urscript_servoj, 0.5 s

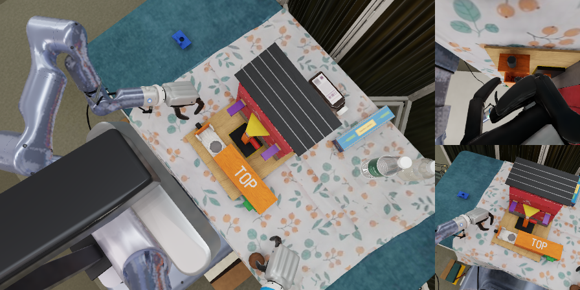R joints 38 -62 -29 -109 -73 70 -4, 260 -299 75, -21 55 -81, 96 29 -5, 71, tips -36 50 130, -37 138 138, -33 84 80, -50 84 71, -68 90 65. L joints -54 -74 15 -110 46 64 5, 342 178 72, -14 -81 -57, 99 -11 -10, 21, tips 46 69 128, 50 114 134, 39 83 80, 54 85 69, 70 91 59. Camera 247 -77 1108, 10 12 -99, 78 -62 0
servoj([0.6616, -1.0861, -0.5029, -1.8942, -1.2766, 1.2202, -0.0624]) # right
rq_move(71) # right
set_thumb([-0.036, 0.050, 0.130]) # right
set_index([-0.037, 0.138, 0.138]) # right
set_middle([-0.033, 0.084, 0.080]) # right
set_ring([-0.050, 0.084, 0.071]) # right
set_little([-0.068, 0.090, 0.065]) # right
servoj([-0.9505, -1.2873, 0.2699, -1.9246, 0.7968, 1.1218, 0.0799]) # left
rq_move(201) # left
set_thumb([0.046, 0.069, 0.128]) # left
set_index([0.050, 0.114, 0.134]) # left
set_middle([0.039, 0.083, 0.080]) # left
set_ring([0.054, 0.085, 0.069]) # left
set_little([0.070, 0.091, 0.059]) # left

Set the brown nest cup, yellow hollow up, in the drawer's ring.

servoj([0.5264, -1.1434, -0.5232, -1.8934, -1.3135, 1.3433, -0.2283]) # right
rq_move(75) # right
rq_move(183) # left
set_index([0.050, 0.113, 0.134]) # left
